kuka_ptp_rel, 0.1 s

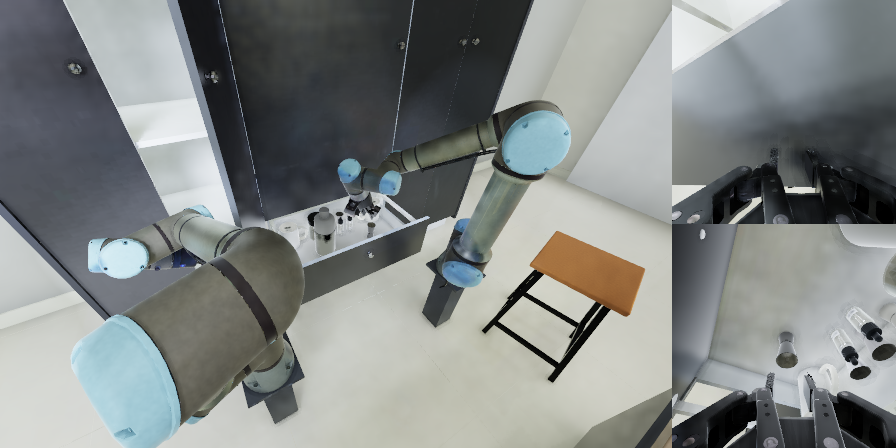R joints 124 -93 124 -116 -119 101, 317 -166 153, 21 -45 -87, 90 43 0, 35. L joints 110 -115 134 -79 -150 -128, 228 363 261, 5 -90 -43, -26 -43 87, 32. Camera -400 377 821, 68 -37 -63, -48 -88 0

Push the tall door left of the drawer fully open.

R: GRIP(34.7)
L: PTP_REL {A1 -1.11, A2 -0.98, A3 0.73, A4 -0.92, A5 -0.33, A6 -1.36}
L: GRIP(31.8)
